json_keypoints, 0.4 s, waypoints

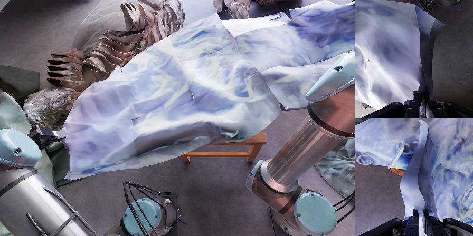R 519 -415 690, -2 59 -81, -41 73 55, 10. L 202 416 692, 51 -33 -79, -24 83 -50, 9. Camera 2 3 1145, 43 17 -89, -1 -98 -19
{"right": {"points": [522.3, -485.6, 786.8, 525.6, -425.7, 681.8, 513.4, -404.0, 698.0]}, "left": {"points": [140.2, 455.9, 787.1, 198.1, 428.3, 684.6, 205.2, 404.2, 699.2]}}

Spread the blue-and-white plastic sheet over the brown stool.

{"right": {"points": [522.1, -485.9, 786.8, 523.3, -422.5, 684.4, 515.2, -407.9, 695.4]}, "left": {"points": [140.1, 455.9, 786.9, 199.0, 424.5, 686.8, 203.9, 407.9, 696.8]}}
